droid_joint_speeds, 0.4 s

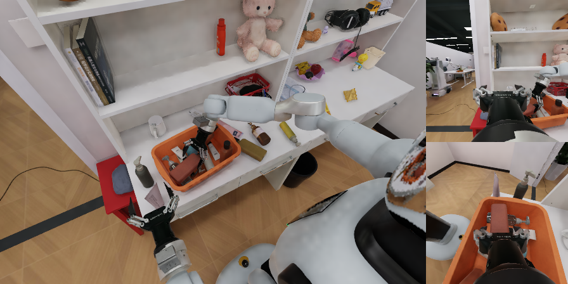R joints 5 77 -58 48 26 -7 -66, 562 67 94, -14 58 -80, 97 25 1, 95. L joints 113 -79 -52 -144 -22 15 7, 408 274 332, 99 -9 -6, -9 -100 -1, 102. Camera 86 246 895, 51 -33 -79, -55 -84 0

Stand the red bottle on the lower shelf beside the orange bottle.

[-0.06, 0.09, -0.02, -0.09, -0.02, 0.03, 0.05, 0.09, 0.00, 0.00, 0.00, 0.00, 0.00, 0.00, 0.00, 0.00]
